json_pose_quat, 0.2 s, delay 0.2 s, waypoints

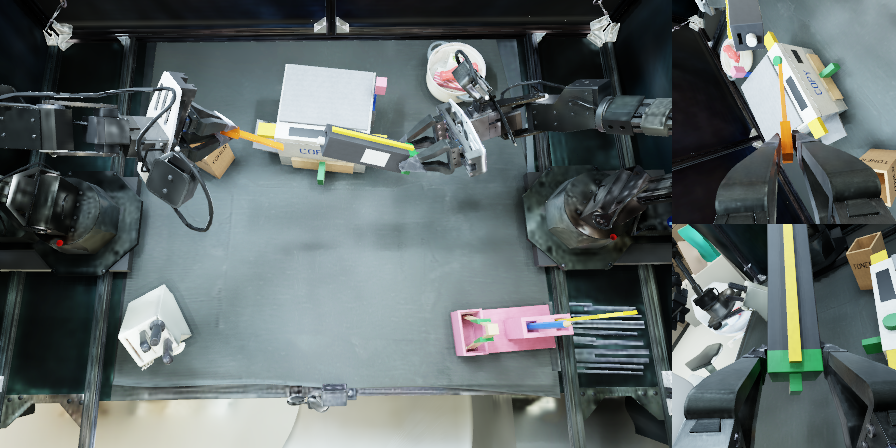R 52 -112 213, -25 96 -13, 84 14 -53, 36. L 59 144 297, 26 -70 -66, -56 45 -70, 7. Camera -236 -4 906, 25 0 -97, -1 -100 0
{"right": {"position": [0.052, -0.112, 0.213], "rotation": [0.611, -0.609, -0.443, -0.243], "gripper": 0.036}, "left": {"position": [0.059, 0.144, 0.297], "rotation": [0.006, 0.328, -0.850, 0.412], "gripper": 0.007}}

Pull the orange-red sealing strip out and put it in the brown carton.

{"right": {"position": [0.087, -0.170, 0.204], "rotation": [0.528, -0.639, -0.472, -0.299], "gripper": 0.000}, "left": {"position": [0.075, 0.161, 0.284], "rotation": [-0.036, 0.296, -0.893, 0.338], "gripper": 0.000}}
